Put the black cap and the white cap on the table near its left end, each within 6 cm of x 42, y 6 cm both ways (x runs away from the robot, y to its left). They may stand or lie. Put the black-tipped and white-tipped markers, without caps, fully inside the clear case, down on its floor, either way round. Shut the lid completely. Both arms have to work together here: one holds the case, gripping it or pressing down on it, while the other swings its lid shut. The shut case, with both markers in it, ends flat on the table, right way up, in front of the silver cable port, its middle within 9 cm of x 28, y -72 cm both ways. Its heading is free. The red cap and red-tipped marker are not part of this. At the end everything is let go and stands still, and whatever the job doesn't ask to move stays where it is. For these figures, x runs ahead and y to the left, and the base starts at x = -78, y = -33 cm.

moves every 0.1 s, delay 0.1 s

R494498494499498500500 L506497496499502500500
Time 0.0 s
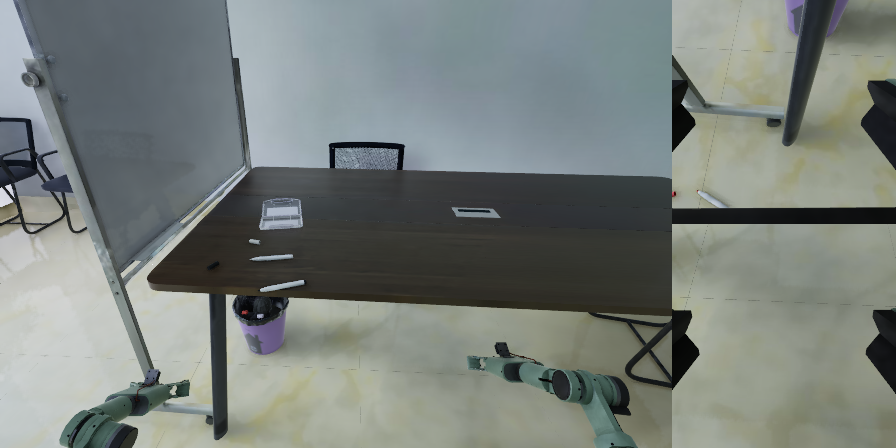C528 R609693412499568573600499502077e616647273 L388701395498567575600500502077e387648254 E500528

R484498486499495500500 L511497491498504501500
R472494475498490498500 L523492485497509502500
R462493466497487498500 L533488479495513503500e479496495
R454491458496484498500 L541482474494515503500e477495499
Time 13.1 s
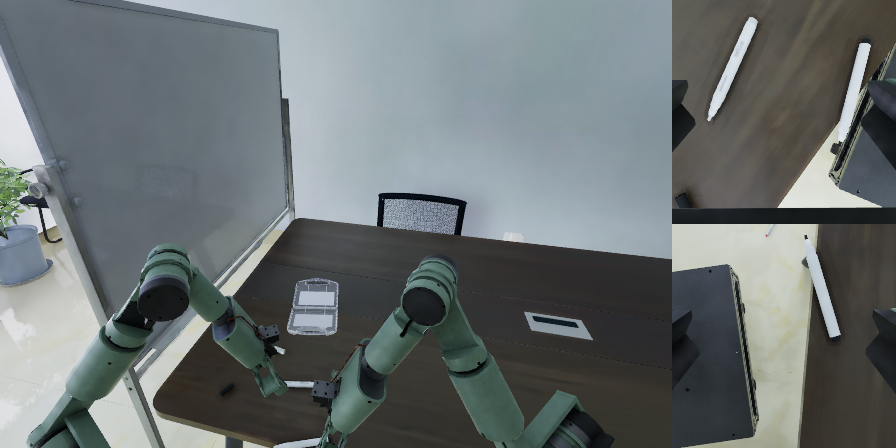C528 R493645328460591506513500599077e571628306 L472645357538591516540500408077e399626315 E500528

B520499506
B519498506
B519498506
B519498507
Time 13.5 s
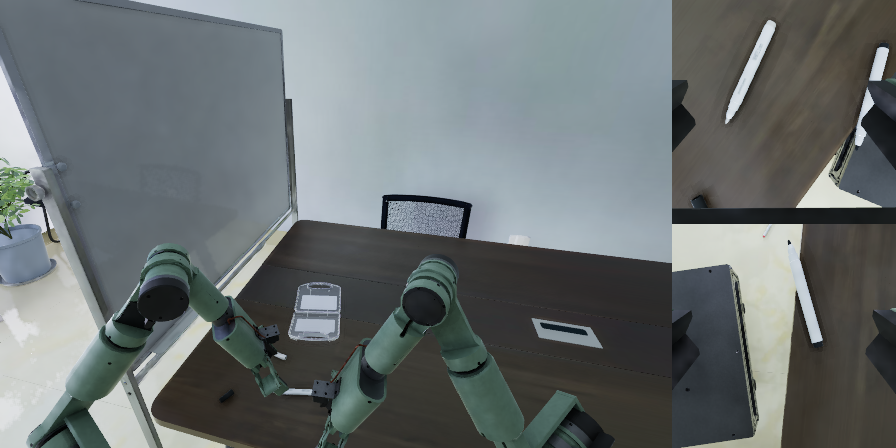C528 R492646327460591506514500599077e569629305 L471645357538591516539500408077e398627315 E500528

B520499507
B520499506
B520499506
B520499506
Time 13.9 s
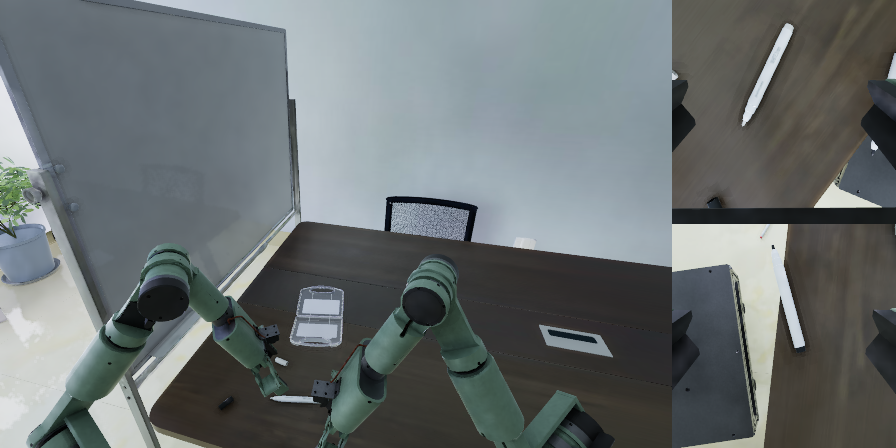C527 R488645332460591506515500599077e565629308 L468645361538591516538500408077e394626320 E500528

B520499507
B520499507
B520499507
B520499506
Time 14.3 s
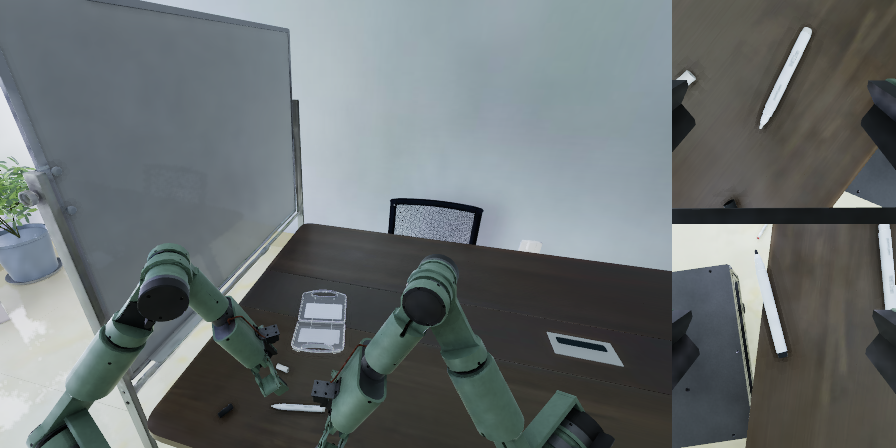C527 R494643332460591506513500599077e572626310 L473643361538591516540500408077e401624319 E500528

B519498506
B519498506
B519498506
B520499506
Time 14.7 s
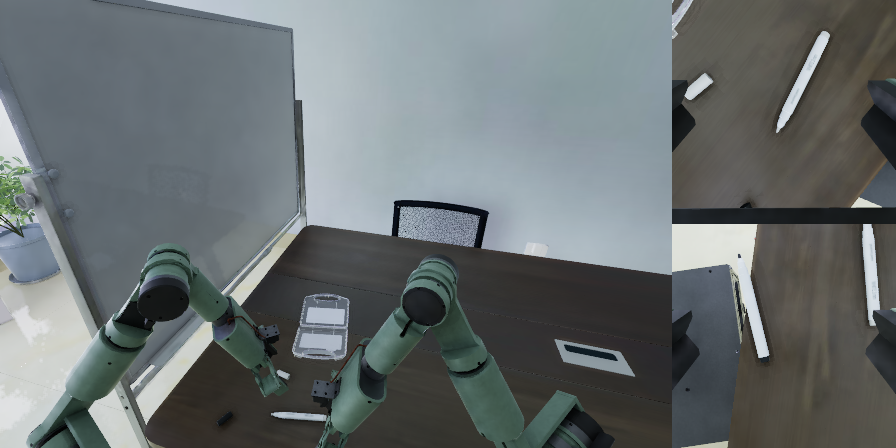C528 R493645331460591505513500599077e571628309 L472645360537591517540500408077e400626317 E500528

B520499507
B520499507
B520499506
B520499506
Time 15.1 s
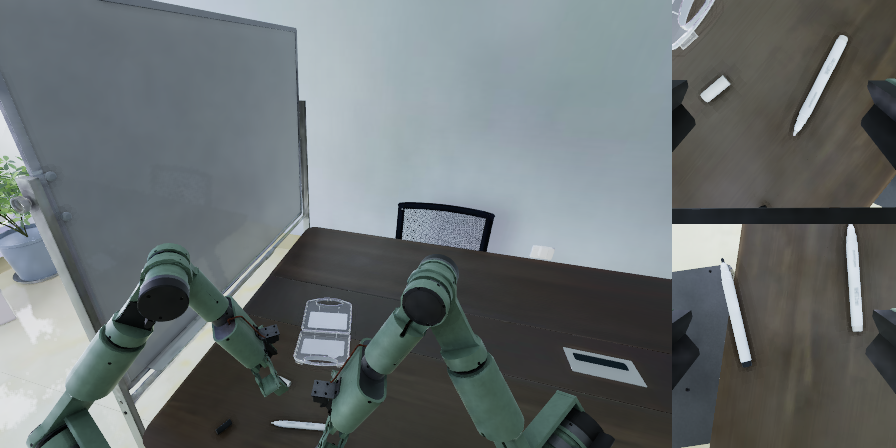C528 R489648332460591506513500599077e567631310 L468647361538591516540500408077e395629319 E500528

B520499506
B520499506
B520498506
B520498506
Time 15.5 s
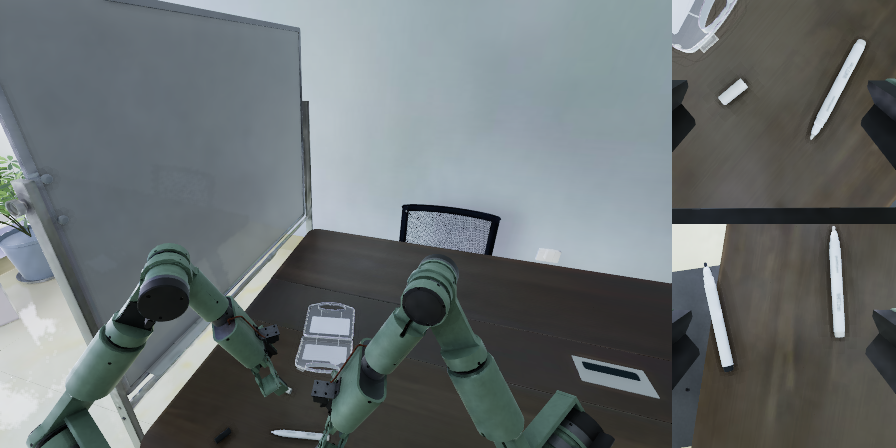C527 R491643332460591506515500599077e568626309 L470643361538591516539500408077e397624320 E500528

B519498507
B519499507
B519499507
B520499506
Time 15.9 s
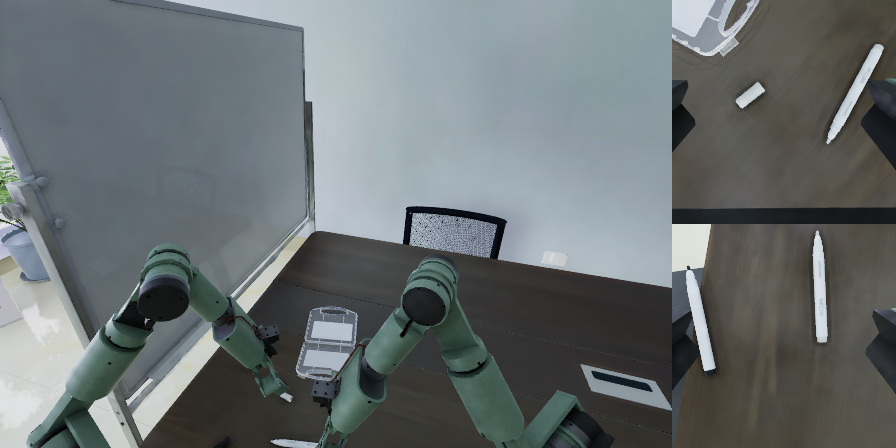C527 R495645327460591506514500599077e572628303 L474645356538591516539500408077e401626315 E500528

B520499506
B520499506
B520499506
B520498506
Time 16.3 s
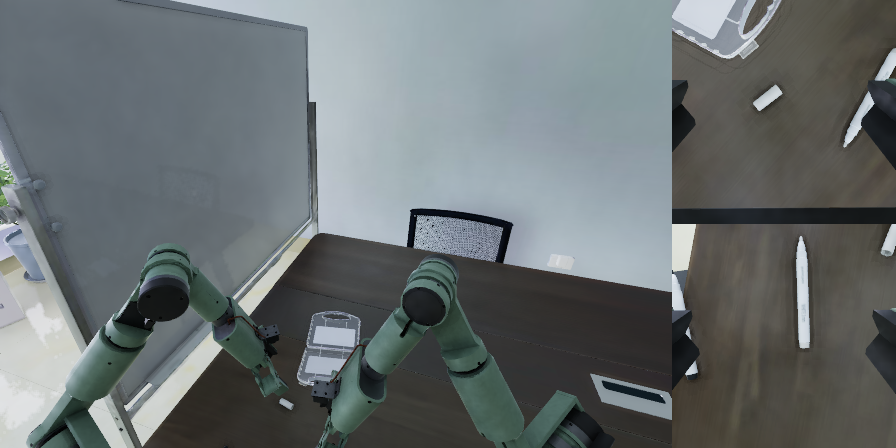C528 R493647332460591506514500599077e571630309 L473647361538591516539500408077e399628319 E500528

B520498507
B520498507
B520499506
B515499505
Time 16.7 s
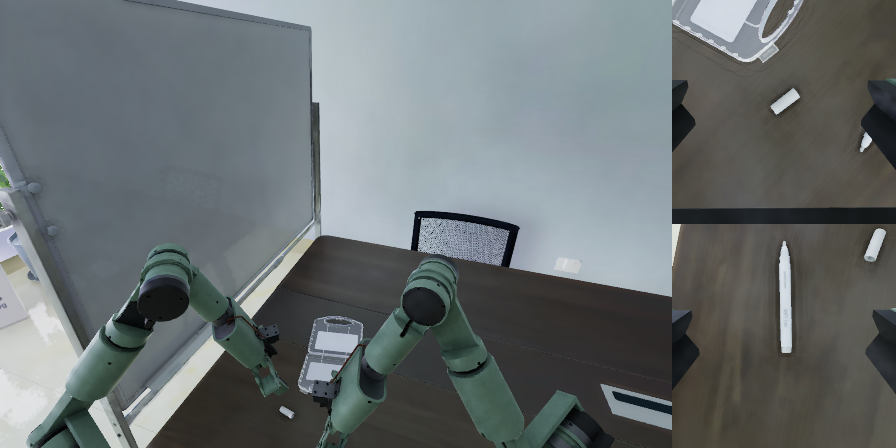C528 R495646331460591506513500599077e572629308 L474646360538591516539500408077e401627318 E500528

B510500503
B505500502
hold
hold
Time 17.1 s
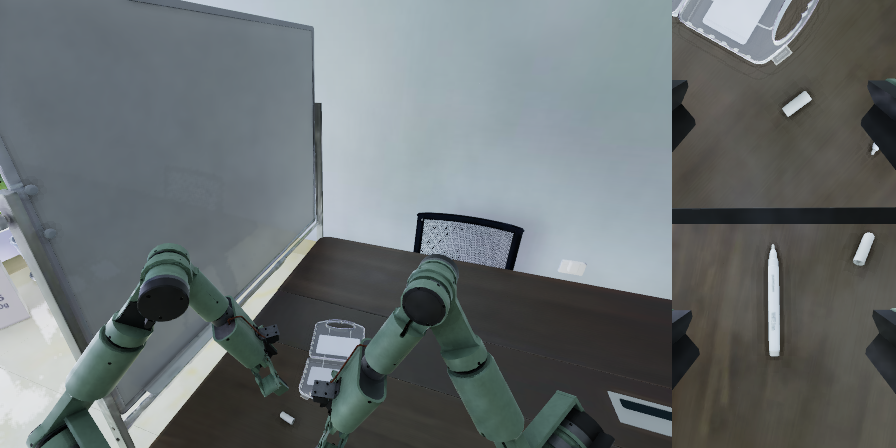C528 R492646330460591506514500599077e570629307 L472645359538591516539500408077e399627318 E498530

hold
hold
E417626
E417626
E463580
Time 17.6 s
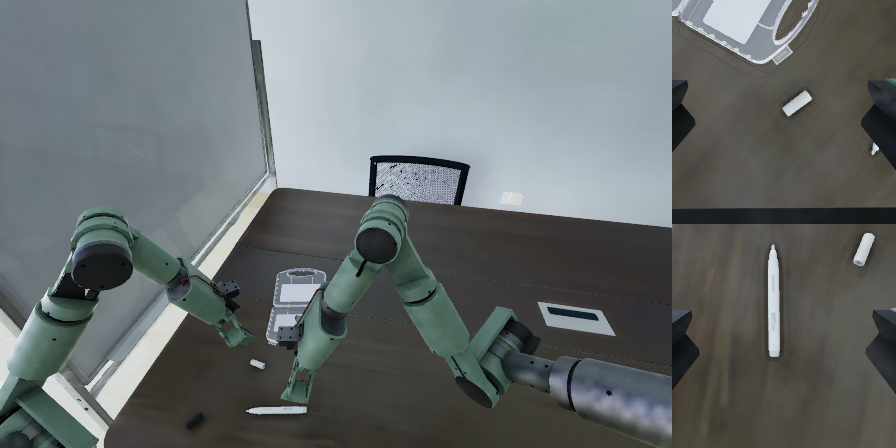C537 R480644326459591499498500600077e560627316 L455644352535591522553500415077e390625299 E489541

E494521
hold
hold
R497507498500500500461 L501502500500504501462
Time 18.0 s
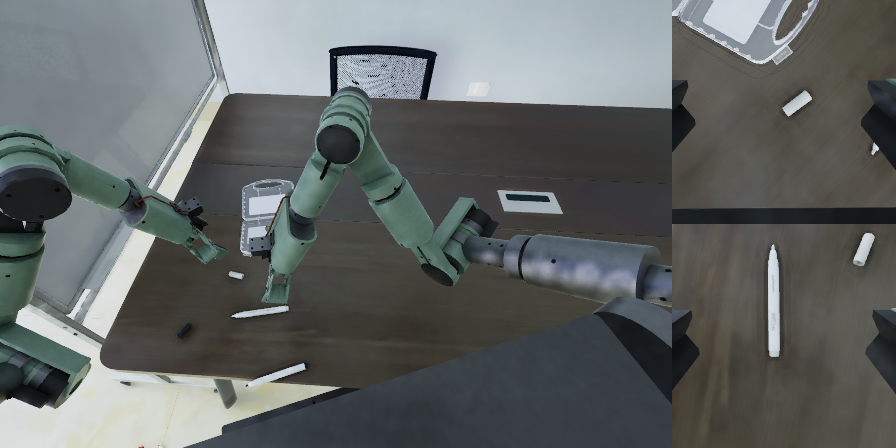C553 R470637321460591494486500599077e551621321 L442637344532591526563500423077e383618283 E483553

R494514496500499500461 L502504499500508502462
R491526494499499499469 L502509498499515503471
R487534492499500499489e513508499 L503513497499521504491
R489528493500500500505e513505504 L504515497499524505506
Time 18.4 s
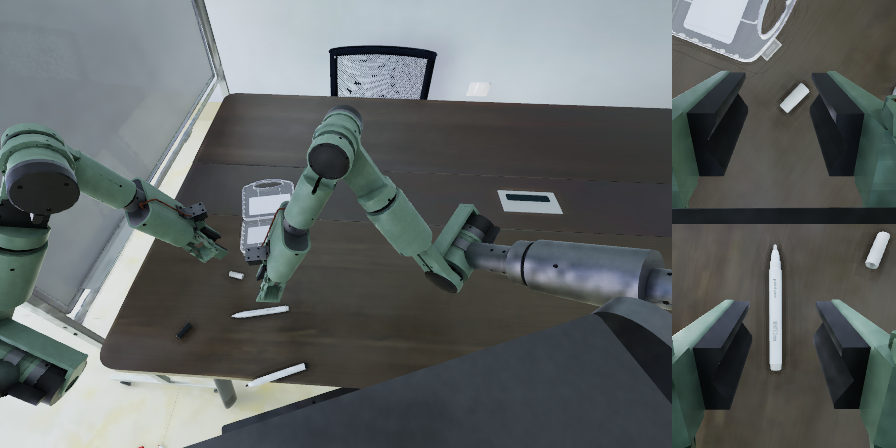C553 R465647318460591493485501599033e553623319 L443641342532593518544502410035e381616285 E483553

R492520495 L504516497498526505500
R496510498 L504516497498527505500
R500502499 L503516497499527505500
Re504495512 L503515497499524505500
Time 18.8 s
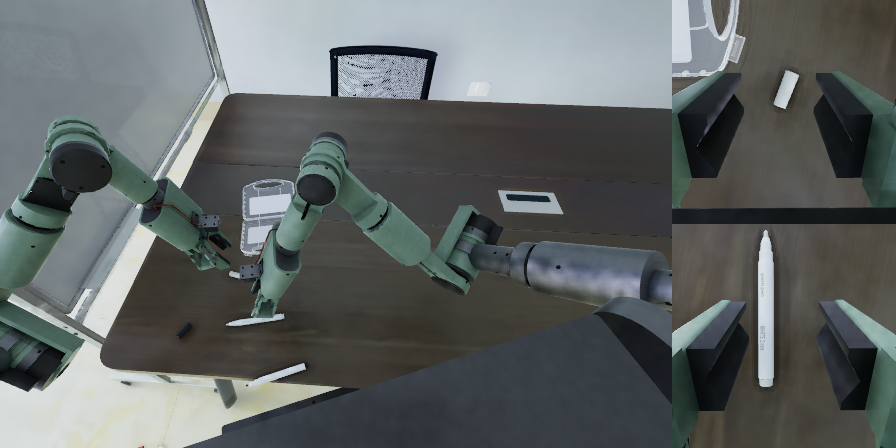C553 R463653317460591493485501599035e556624320 L445650341528596501498502400037e380611290 E483553

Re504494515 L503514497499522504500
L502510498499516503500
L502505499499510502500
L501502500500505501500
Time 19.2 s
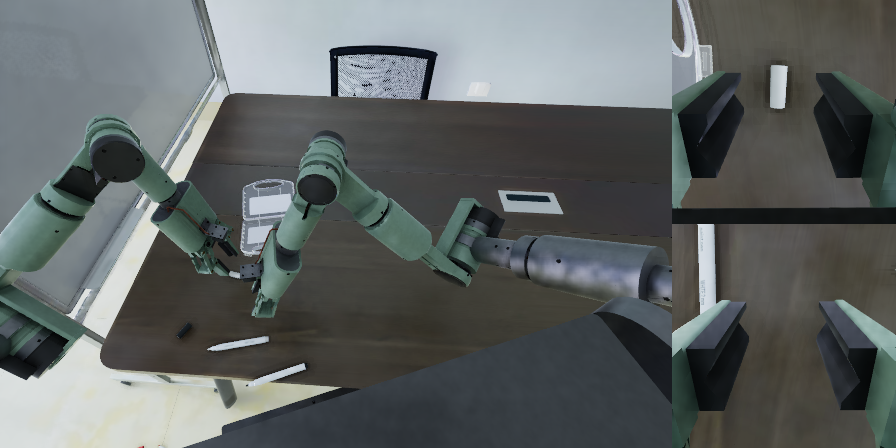C553 R464653318460591493485500599035e557624322 L445654340524597495477500403037e381608292 E483553

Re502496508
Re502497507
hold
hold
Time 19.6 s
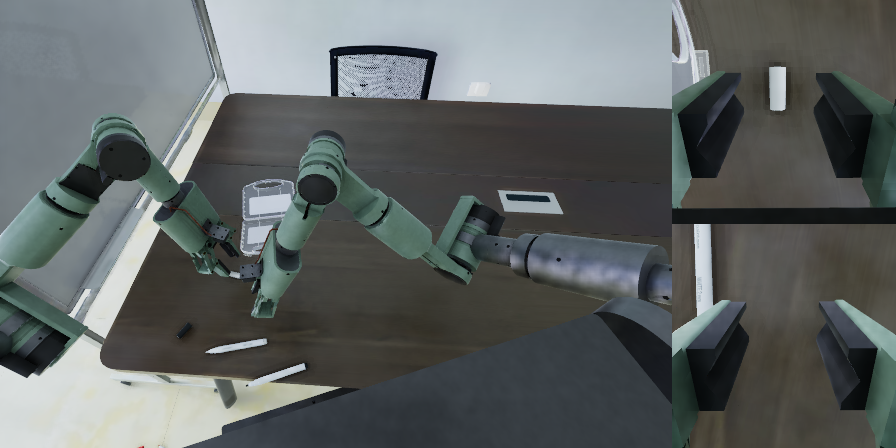C553 R463653317460591493485501599035e557623323 L445654340523597495476500403037e381607293 E483553

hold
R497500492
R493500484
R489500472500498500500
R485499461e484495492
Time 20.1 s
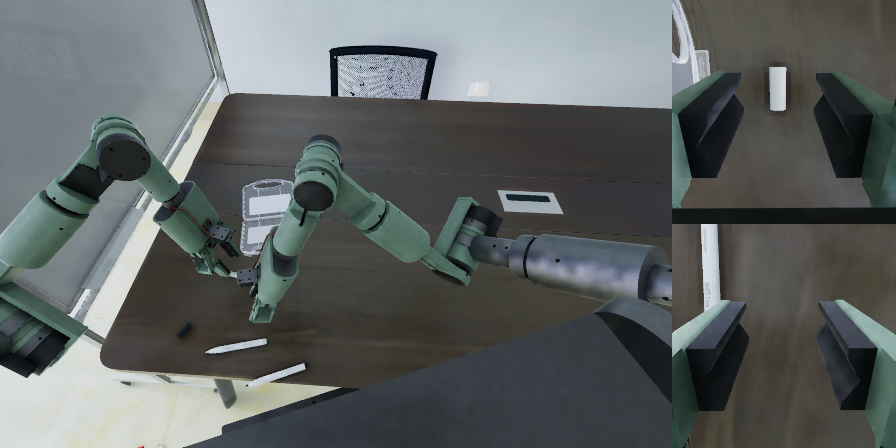C553 R461653312460592493484501599035e555623321 L445654340523597495476500403037e381607293 E483553

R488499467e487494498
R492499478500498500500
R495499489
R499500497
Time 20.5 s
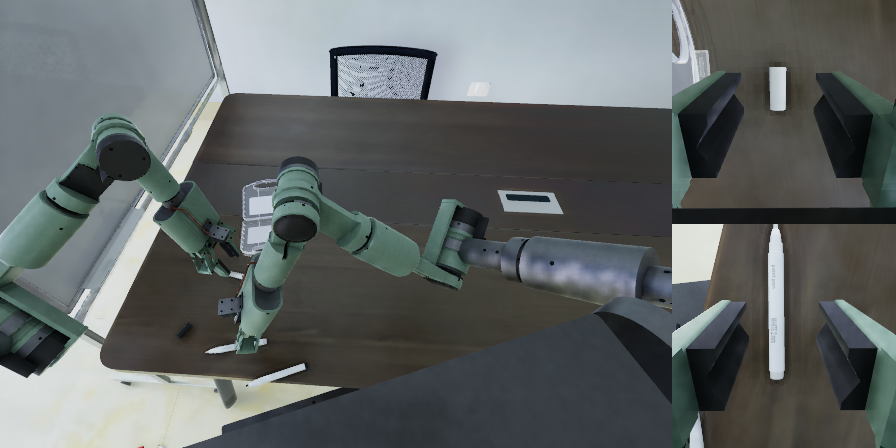C553 R457653301460591492482501598035e551622319 L445654340523597495476500403037e381607293 E483553

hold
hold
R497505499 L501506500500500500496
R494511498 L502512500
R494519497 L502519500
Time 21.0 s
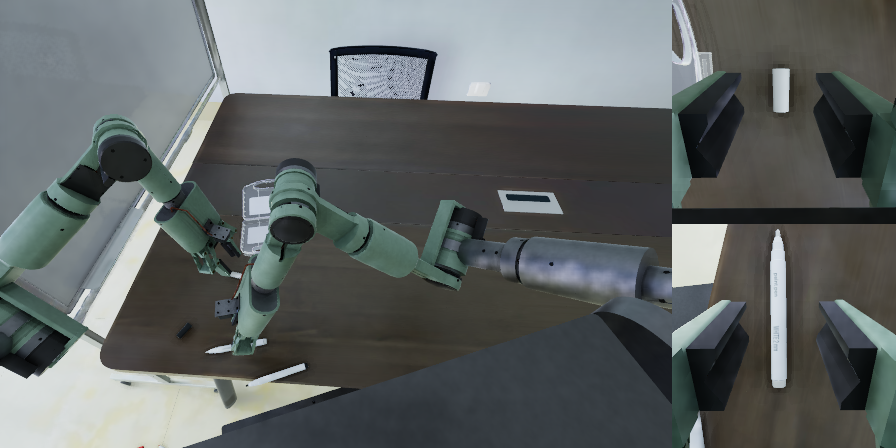C553 R455655301460591492482501598035e551622319 L445656340524597495476501403033e381608292 E483553

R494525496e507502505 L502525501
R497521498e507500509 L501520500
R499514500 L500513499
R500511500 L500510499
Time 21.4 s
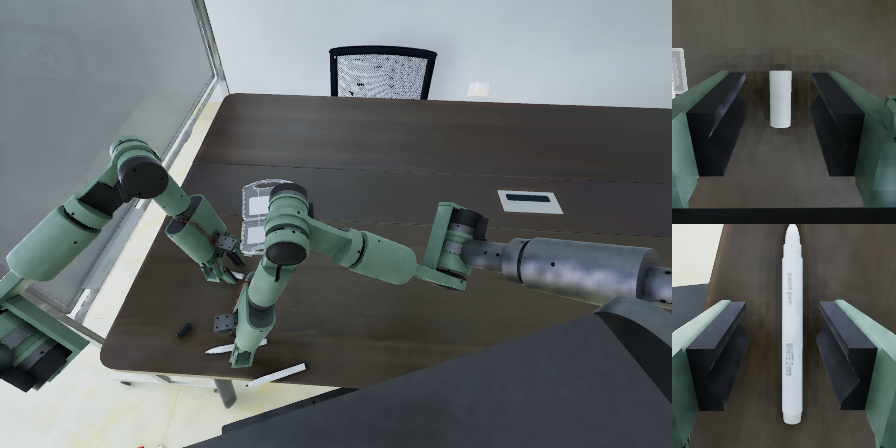C553 R453663299460591492482501598035e553624319 L446664341524597495476501403033e381611290 E483553

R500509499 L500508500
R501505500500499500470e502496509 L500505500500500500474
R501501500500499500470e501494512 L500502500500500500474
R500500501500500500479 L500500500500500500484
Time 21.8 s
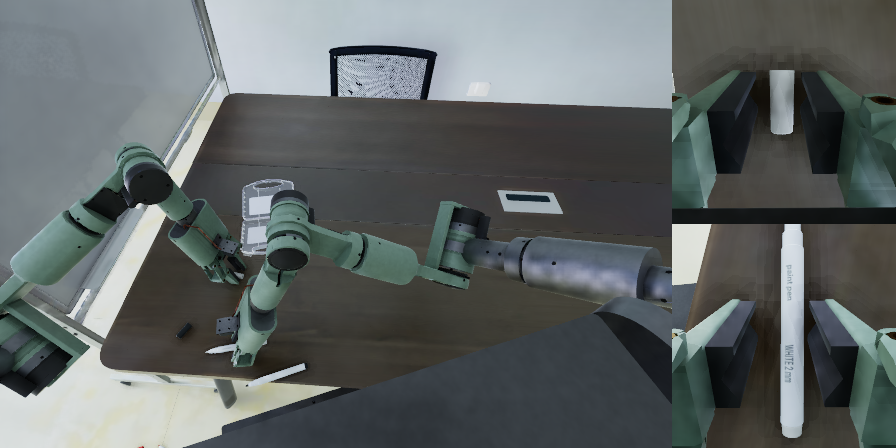C553 R454666299460591492481501598010e554624320 L446667341524597495476501403012e381612289 E483553

hold
hold
hold
R500492500 L500492500
R500484500 L500484500
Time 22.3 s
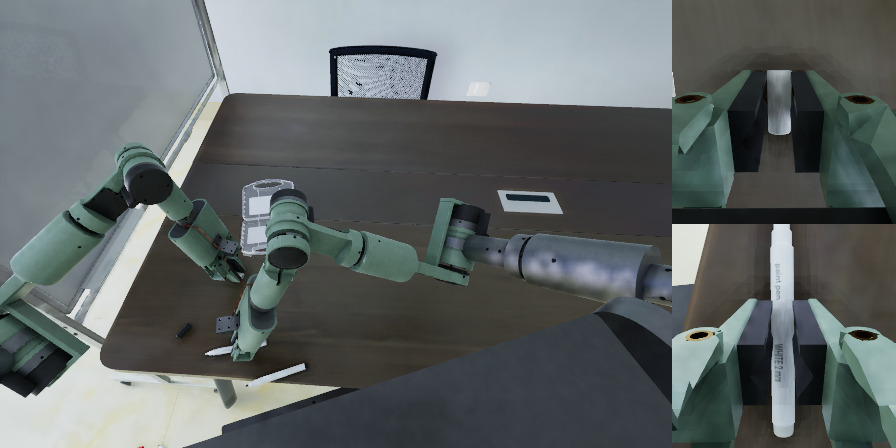C553 R454665299461592492482501598010e553622323 L446665340523597495476500403012e381611290 E483553

R501472509 L499469502500493500490
R502463519 L499457504500485499490
R502467534 L493465519501479499490
R504474545501501500490 L486477533501474499490
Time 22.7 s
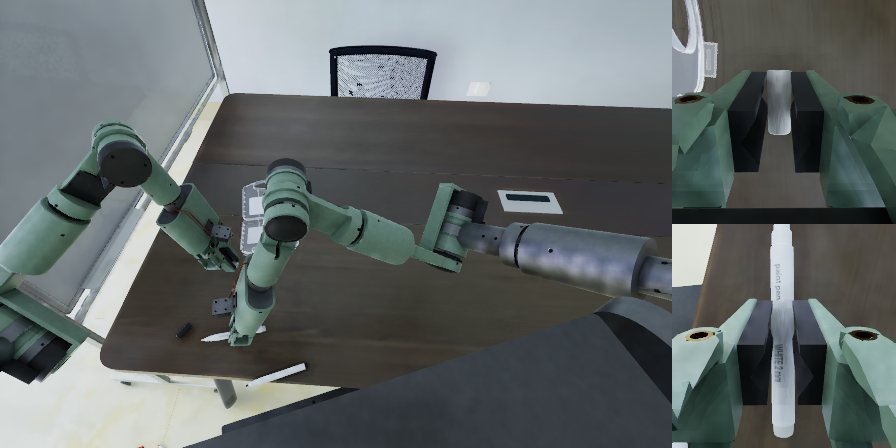C553 R454652306460591491480501598010e552617328 L445652344525597500497501400012e381608292 E483553

R505487552 L482490544501473498490
R505497555 L479500550502474498490
R506501556499502500490 L478503551502473499490
R506501556e510495512 L478503551501473499490
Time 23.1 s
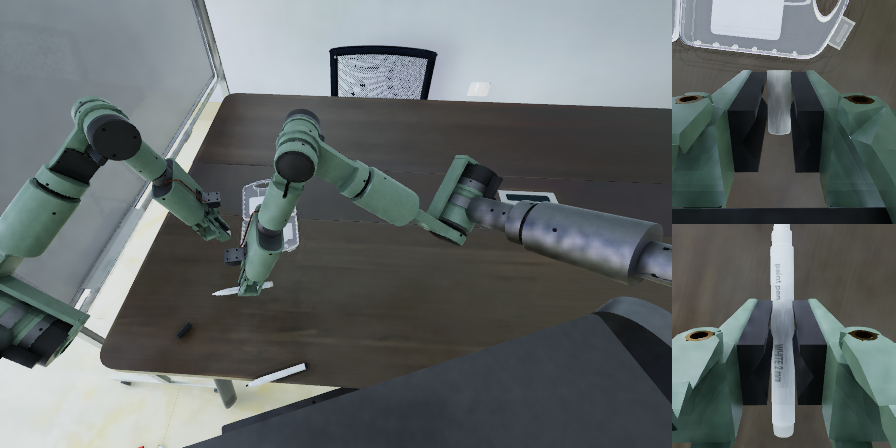C553 R457650330460591492482501598010e555612338 L436651364525596512538502408012e382605295 E483553

R506501556e507495509 L478504552501473498490
R506502555500502500490 L478503552501474498490
R505501556 L478503551501474499490
R505501555 L478503551501473499490
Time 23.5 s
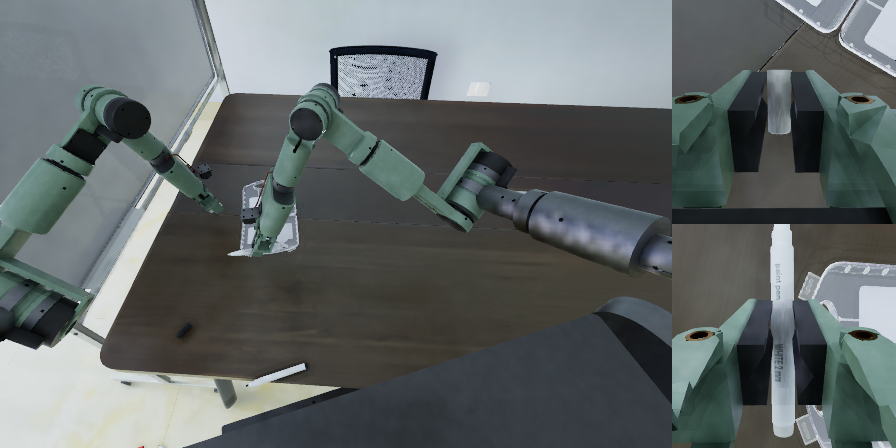C553 R459650354460592493483501599010e559609343 L426653387519595523572502431012e384599300 E483553

R505500551e499488509 L481501547501476499490
R505500547500502500490e496489506 L482501544501478499490
R503500533 L487500532501484499490
R502500522 L492499521501490499490
